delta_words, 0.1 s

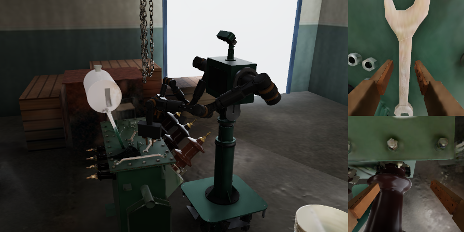R -133 795 2201, -27 96 -9, -31 0 95, 72. L -153 823 1750, -3 98 19, 97 8 -22, 28. Camera 838, 0 34 94, 100 0 0

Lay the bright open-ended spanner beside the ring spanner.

R left 1 up 1 away 2 L right 1 up 2 near 1 tipaway 0 close 4
